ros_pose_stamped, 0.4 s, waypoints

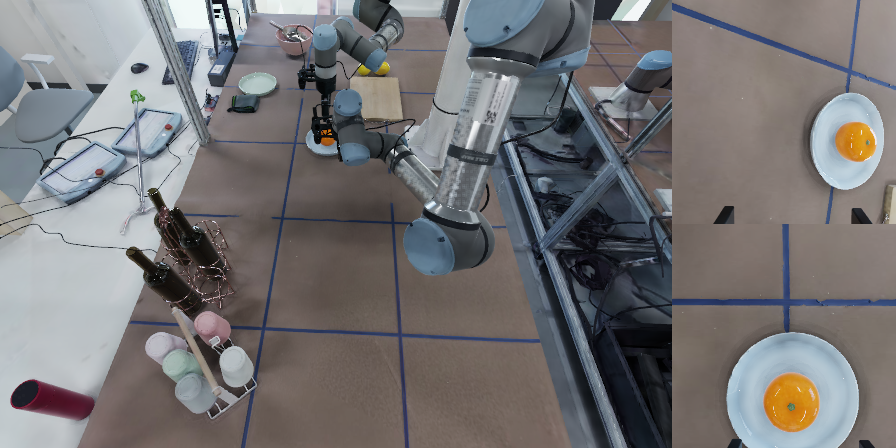R 463 -17 146, 0 0 -100, -1 -100 0, 88. L 407 186 166, 8 -45 -89, 15 -88 45, 87. Camera 387 1126 1004, 2 -58 -81, -100 -4 0
right_pose: {position: {x: 0.4632, y: -0.0170, z: 0.1459}, orientation: {x: 1.000, y: -0.003, z: -0.002, w: 0.002}}
right_gripper: {position: 0.0876}
left_pose: {position: {x: 0.4066, y: 0.1858, z: 0.1663}, orientation: {x: 0.969, y: 0.082, z: 0.020, w: 0.232}}
left_gripper: {position: 0.0871}

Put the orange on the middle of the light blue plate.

right_pose: {position: {x: 0.4641, y: -0.0162, z: 0.1482}, orientation: {x: 1.000, y: -0.003, z: -0.001, w: 0.000}}
left_pose: {position: {x: 0.4065, y: 0.1858, z: 0.1661}, orientation: {x: 0.969, y: 0.082, z: 0.020, w: 0.232}}
left_gripper: {position: 0.0872}
